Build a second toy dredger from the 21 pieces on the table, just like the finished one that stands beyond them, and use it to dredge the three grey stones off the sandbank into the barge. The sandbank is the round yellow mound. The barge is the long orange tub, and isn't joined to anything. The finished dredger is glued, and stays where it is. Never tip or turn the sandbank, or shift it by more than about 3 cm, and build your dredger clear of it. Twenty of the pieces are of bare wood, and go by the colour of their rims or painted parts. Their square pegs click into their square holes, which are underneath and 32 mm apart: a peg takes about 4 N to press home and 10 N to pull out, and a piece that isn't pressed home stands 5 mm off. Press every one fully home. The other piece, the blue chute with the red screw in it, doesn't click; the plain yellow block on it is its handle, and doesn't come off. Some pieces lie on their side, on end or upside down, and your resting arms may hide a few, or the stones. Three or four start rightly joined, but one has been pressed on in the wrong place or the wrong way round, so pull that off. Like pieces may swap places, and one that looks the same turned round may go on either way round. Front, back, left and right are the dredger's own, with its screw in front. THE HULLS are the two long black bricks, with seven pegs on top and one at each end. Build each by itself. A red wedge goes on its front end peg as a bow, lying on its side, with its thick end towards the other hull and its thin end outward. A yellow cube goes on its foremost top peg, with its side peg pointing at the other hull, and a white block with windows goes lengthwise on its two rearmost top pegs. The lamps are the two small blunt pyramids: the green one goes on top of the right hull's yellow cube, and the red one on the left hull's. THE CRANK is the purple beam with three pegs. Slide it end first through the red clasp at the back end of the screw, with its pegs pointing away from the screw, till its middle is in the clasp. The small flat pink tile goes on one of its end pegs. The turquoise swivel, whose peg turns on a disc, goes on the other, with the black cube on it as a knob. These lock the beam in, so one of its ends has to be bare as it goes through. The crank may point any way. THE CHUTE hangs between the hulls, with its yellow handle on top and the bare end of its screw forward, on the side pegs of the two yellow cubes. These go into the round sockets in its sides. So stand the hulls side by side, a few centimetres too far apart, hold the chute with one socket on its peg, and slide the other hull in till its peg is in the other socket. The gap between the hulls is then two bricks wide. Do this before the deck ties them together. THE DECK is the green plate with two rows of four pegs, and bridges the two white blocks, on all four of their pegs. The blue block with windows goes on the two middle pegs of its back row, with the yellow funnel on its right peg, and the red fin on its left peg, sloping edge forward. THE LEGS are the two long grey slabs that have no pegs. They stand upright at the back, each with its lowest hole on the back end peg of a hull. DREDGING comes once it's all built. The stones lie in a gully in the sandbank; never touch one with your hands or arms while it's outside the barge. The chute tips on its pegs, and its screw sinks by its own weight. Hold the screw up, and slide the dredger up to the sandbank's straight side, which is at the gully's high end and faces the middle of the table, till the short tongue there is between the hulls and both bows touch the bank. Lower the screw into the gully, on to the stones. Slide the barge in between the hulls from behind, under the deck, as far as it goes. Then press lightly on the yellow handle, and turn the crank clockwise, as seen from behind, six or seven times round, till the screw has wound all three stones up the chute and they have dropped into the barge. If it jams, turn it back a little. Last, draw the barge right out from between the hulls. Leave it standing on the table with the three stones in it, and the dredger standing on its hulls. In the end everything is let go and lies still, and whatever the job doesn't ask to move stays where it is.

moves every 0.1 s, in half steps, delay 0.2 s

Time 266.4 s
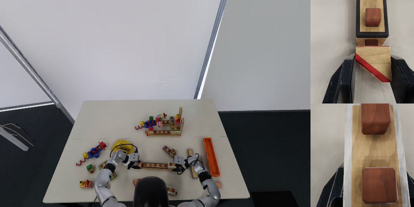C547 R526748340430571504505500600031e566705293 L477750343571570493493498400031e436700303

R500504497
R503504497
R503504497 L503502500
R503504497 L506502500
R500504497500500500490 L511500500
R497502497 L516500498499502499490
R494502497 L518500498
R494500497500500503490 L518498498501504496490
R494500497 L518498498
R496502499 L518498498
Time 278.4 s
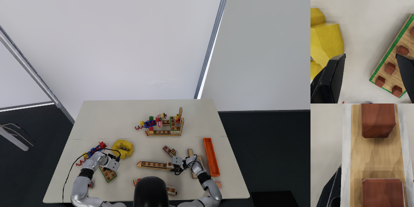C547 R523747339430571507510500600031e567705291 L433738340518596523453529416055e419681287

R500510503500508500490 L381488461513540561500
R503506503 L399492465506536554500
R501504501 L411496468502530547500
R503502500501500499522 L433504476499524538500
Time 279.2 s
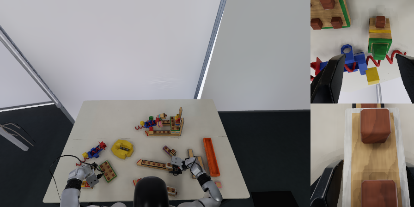C547 R522748340430570511516500599051e567705290 L402735332478589541415503448055e417674274

R520486497 L486504492
R528476494 L486504492
R528468494 L489504492
R525470494 L489502494
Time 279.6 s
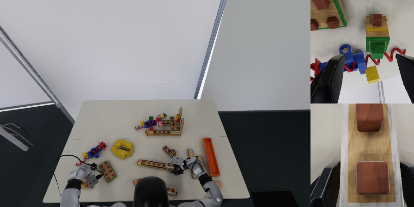C547 R524748340430571512516500599052e568704290 L402735332478588542414502450055e417674274

R521472493 L493500496
R514484494 L494500497
R506492497
hold
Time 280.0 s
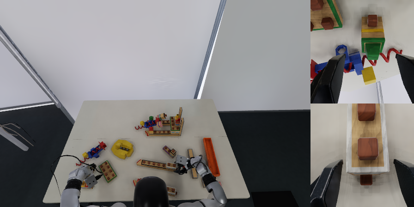C547 R529742339430571512516500599052e570701288 L400736332476588541414500449055e417674274

hold
hold
L492516509503498500500
L482532516504496501500
L479540521
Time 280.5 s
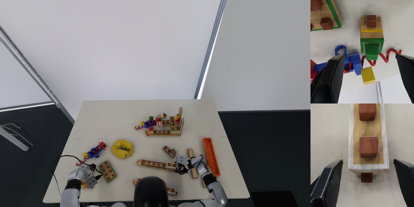C547 R529742339430570512516500599052e571700288 L400736332476588540414500449055e417674274

L482538524
L486530520
L487524516
L493514507
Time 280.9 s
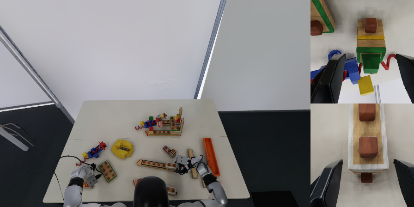C547 R529741339430570512516500599052e571700288 L397743335474587541415500447055e417678279

L497506503
L500502500500500500463
L501502501500500500463
L501502501500500500477
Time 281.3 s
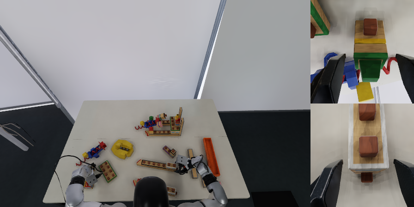C547 R530742339430570512516500599052e571700288 L396745336474587541416500446048e417680281

L501502501499500499488
L501502501499500499488
L503502500499500499488
L504480499
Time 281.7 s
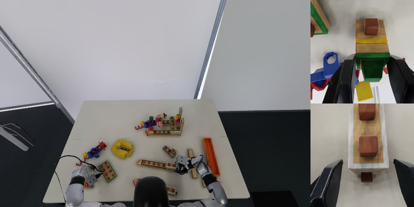C547 R530742339430570512516500599052e571700288 L396745336473587541416500446031e417680281

L504460499
L533444501500510497490
L561438507501516496490
L585454508501520496490
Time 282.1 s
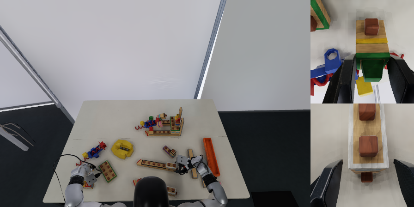C547 R530742339430570512516500599052e571700288 L396741336473587541415499447031e417678280

L592472509499518496490
L593482511499516496490
L567484512503512497490
L567486512503512497490
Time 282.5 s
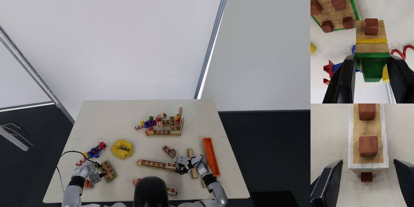C547 R530742339430570512516500599052e571700288 L408735336478588541410499456031e417675277

L576486514503514497490
L589486515501516496490
L569488512501512496490
L569488512501512496490
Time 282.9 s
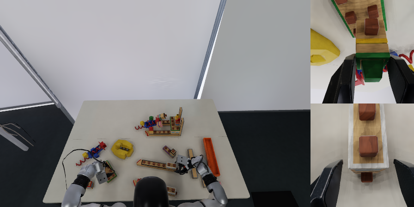C547 R530742339430570512516500599052e571700288 L418734337481589542408498462031e417675278

L575488512503514497490
L591488513501518496490
L567488512501512496490
L567488512501512496490
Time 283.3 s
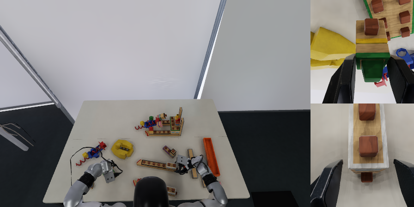C547 R530742339430570512516500599052e571700288 L432733338486589542404499470031e418676282

L574488514501514499490
L591488513501518499490
L565488511501514499490
L564486509503514497490
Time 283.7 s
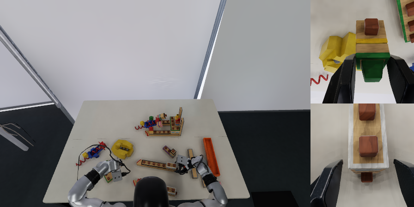C547 R530742339430570512516500599052e571700288 L444733340490590542402499479031e420678287

L572484512503516497490
L589484515504518496490
L565486511504514499490e523518534
L562484511504514499490e524518532
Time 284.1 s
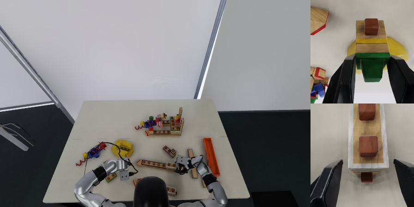C547 R530742339430570512516500599052e571700288 L456732341494590543401499488031e423680294

L571482514506516497490
L582480516507520499490
L557480514507512499490
L548484514507510499490
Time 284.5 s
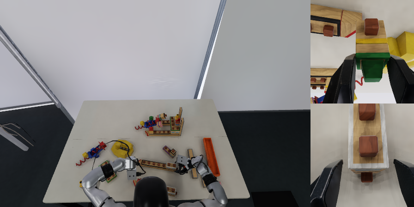C547 R530742339430570512516500599052e571700288 L468732342499590543400499499031e428683300

L545488514507512499490
L552488512507514499490
L540488511506510500490
L531490508506508500490
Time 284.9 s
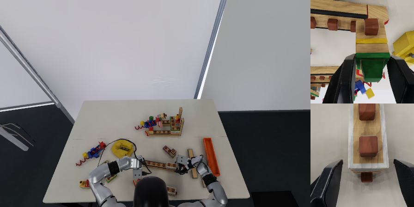C547 R530742339430570512516500599052e571700288 L477731343502589545400500506031e433685305

L526492508506508500490
L524494507506510500490
L523496508507510499490
L521496507507510499490
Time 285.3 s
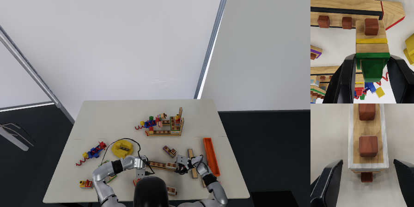C547 R530742339430570512516500599052e571700288 L482731344504589545401499510031e437685307

L523496505506510497490
L524498504504510499490
L518496504504506499490
L513494504
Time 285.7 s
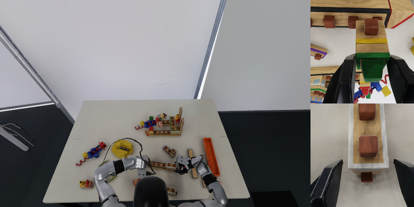C547 R530742339430570512516500599052e571700288 L484732345506588547401499515031e438686308

L509492503
L509492503
L510492501e503488503
L510492501
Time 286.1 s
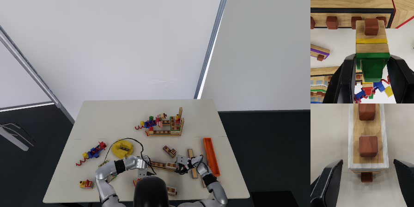C547 R530742339430570512516500599052e571700288 L485733345506588547401498516031e439686309

L507494501
L504496499
L504496499
L501496499
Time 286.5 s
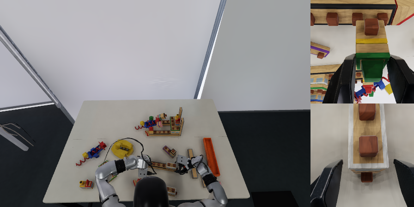C547 R530742339430570512516500599052e571700288 L485732346506587549401498516031e439685309

L501496501
hold
hold
hold
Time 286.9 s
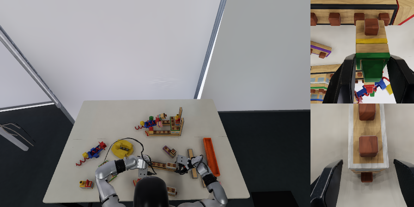C547 R530742339430570512516500599052e571700288 L486732345507587549401499516031e439685309

hold
L483500500497500503490
L467500502497500506490
L472508500497502506490
L482518499
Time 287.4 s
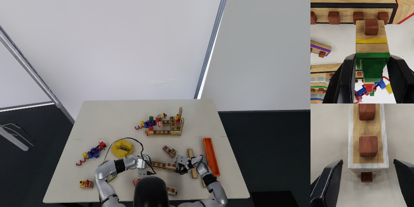C547 R530742339430570512516500599052e571700288 L485731346507587548401499516031e439684309

L492516500
L493514501
L496512499
L494516494497500503490
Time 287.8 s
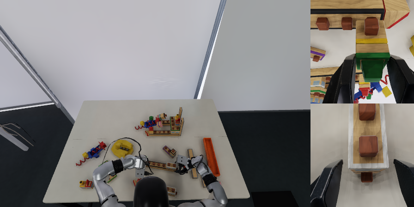C547 R530742339430570512516500599052e571700288 L482733345506588547401498517031e437684307

L493514493
L491514492
L491512494
L490512499
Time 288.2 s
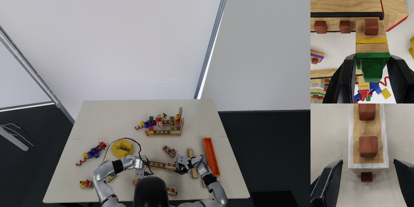C547 R530742339430570512516500599052e571700288 L481734345506588547401498517031e437685307

L494512500
L496512501496502504490
L500512500
L503512497
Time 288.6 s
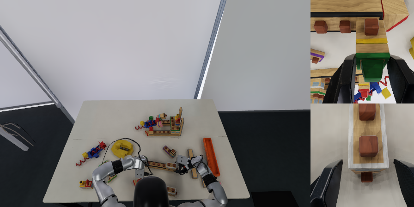C547 R530742339430570512516500599052e571700288 L481734345507588547401498517031e436685307

L504506493
L504504490
L500504489
L498504487
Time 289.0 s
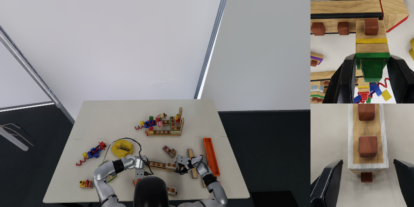C547 R530742339430570512516500599052e571700288 L481735345505589546402497517031e437685308

L494506492
L491504494
L496506499
L500506500
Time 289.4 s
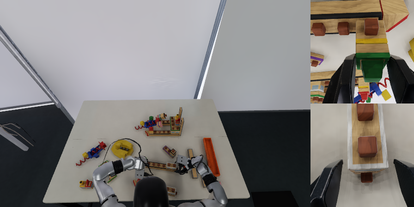C547 R530742339430570512516500599052e571700288 L481735344505588546402497517031e437685307

L501506501
L501506499
L501506499
L501506499
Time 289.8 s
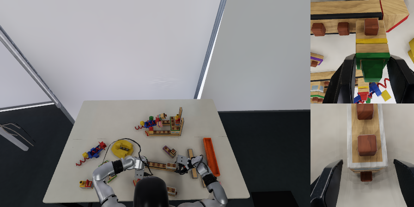C547 R530742339430570512516500599052e571700288 L481735345505589546402497517031e437685307

L501506499
L500504497
L500504497
L500504497
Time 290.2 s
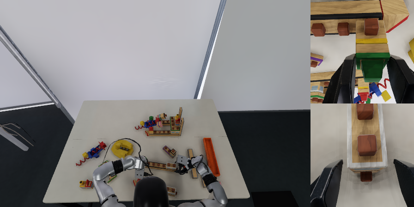C547 R530742339430570512516500599052e571700288 L481735345505589546402497517031e437685307

L500504497
L500504497
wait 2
L496520490494500503490
L493536482490502504490
L493544476489502509490
L491548469487504513490
L488542469487502504490
L486544469484502496490
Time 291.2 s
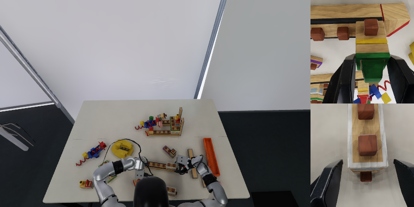C547 R530742339430570512516500599052e571700288 L481737345505589546401497517031e437686307

L491540472479504499490
L494538475475504509490
L494520486486500509490
L496504493500500503490
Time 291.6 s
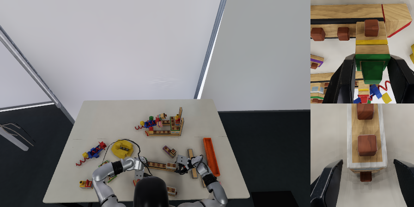C547 R530742339430570512516500599052e571700288 L481737345507589546402498518031e436686307

L500498494504500499490
L500490503506500500490
L497492503
L499494501
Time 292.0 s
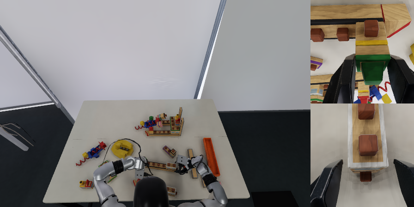C547 R530742339430570512516500599052e571700288 L481737345506589545402497517031e437686307

L499494501
L499494501
L499494501
L499494501
L500494503
L500494503
L500494503
L500496503
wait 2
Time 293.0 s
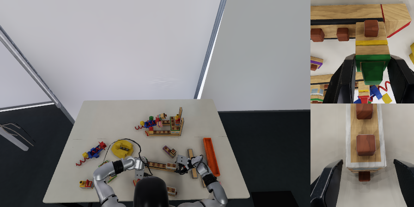C547 R530741339430570512516500599052e571700288 L481737345505589545402497518031e437686307

L503496503500502500490
L506494506500504500490
L511496511500506500490
L517498514500508497490
L517500511500506497490
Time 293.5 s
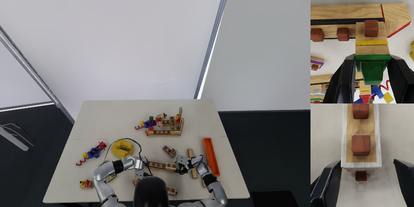C547 R530741339430570512516500599052e571700288 L481737345505589545402496520031e437685308

L511502511
L507504507
L501506504
L499504504503502500517
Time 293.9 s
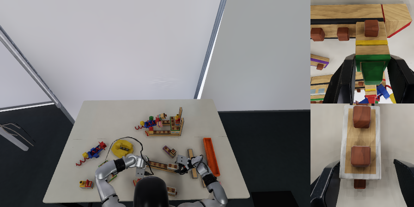C547 R530741339430570512516500599052e571700288 L483737346508589544403497523031e439685309

L499504504503500500517
L497504503501500501512
L497504503
L497504503
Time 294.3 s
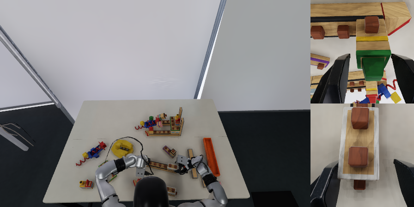C547 R530741339430570512516500599052e571700288 L483737346508589545403497524046e439685309

L497504503
hold
L500492494
L499480490
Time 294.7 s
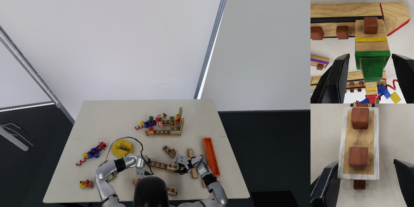C547 R530741339430570512516500599052e571700288 L483737346508589545403496524046e439685309

L497466483
L500458477
L503460477
L504466479
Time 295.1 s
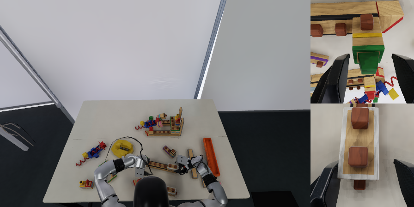C547 R530741339430570512516500599052e571700288 L482734345507589546403495524046e438684308

L501478487
L501488493
L503494497
L501496499
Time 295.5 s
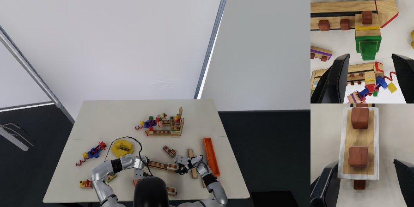C547 R530741339430570512516500599052e571700288 L482729342507589545403496524046e437681307

L503496500
L503496500
hold
hold
hold
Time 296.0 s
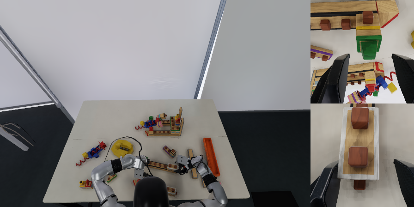C547 R530741339430570512516500599052e571700288 L482729342508589545403496524046e436681307

hold
L500494500498486484484
L501488501497472469484
L504476501497458452491
